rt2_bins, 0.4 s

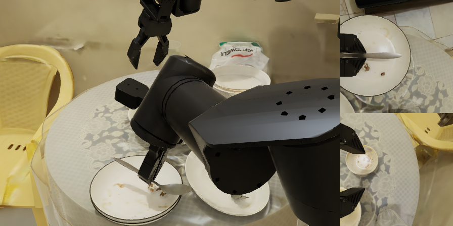R 617 -94 129, 29 -3 -96, -49 -86 -12, 70. L 377 301 88, 32 2 -95, -4 -100 -3, 9. Camera 55 805 630, 40 -74 -54, -89 -46 -1

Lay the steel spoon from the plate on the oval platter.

0 128 128 128 128 128 128 89 79 76 117 129 147 47 255
